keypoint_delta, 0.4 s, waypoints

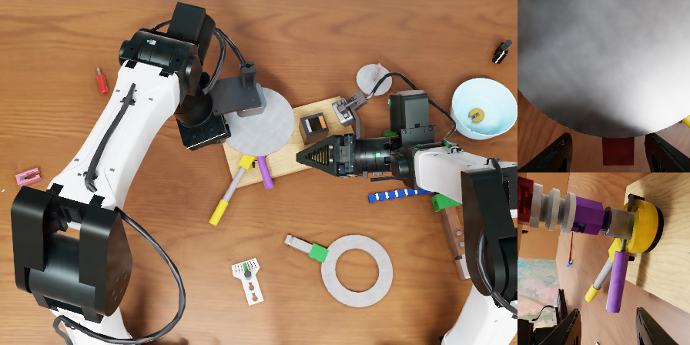R 79 818 314, -94 33 8, 34 90 26, 31. L -73 755 341, 24 97 8, 28 1 -96, 44. Camera 898, 0 94 33, 100 0 0

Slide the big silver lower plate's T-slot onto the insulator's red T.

R500500500502504501498496499 L498503499501499493499500502
